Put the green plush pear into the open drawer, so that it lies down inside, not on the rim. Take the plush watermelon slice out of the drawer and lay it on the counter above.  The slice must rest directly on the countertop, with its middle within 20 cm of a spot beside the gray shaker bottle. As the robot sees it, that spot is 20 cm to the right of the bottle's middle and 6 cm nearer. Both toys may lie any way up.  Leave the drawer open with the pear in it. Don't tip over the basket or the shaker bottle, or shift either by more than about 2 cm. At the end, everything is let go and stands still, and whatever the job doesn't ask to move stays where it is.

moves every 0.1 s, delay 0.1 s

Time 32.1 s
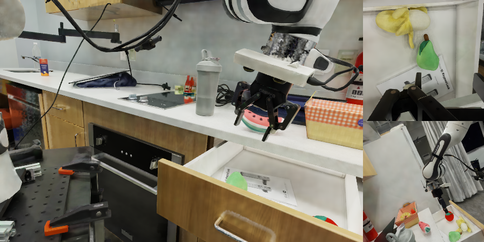C516 R544541375480597517427474563071e455418337

hold
hold
hold
hold
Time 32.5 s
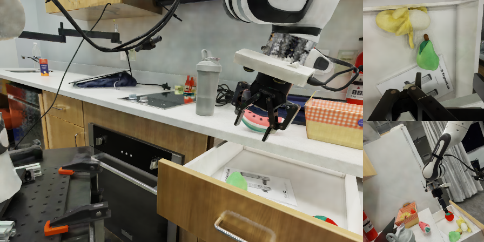C516 R544541375480597517427474563071e455418337

hold
hold
hold
hold
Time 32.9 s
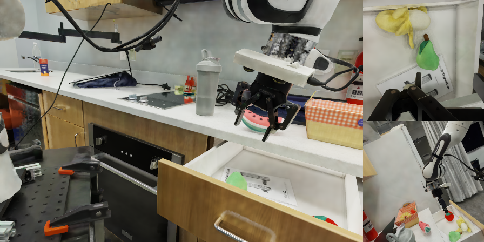C516 R544541375480597517427474563071e455418337

hold
hold
hold
hold
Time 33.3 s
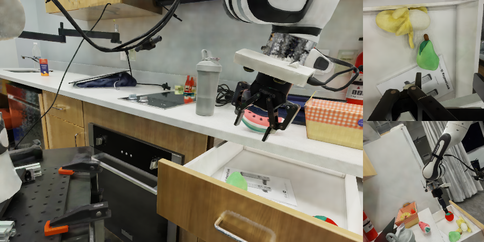C516 R544541375480597517427474563071e455418337

done
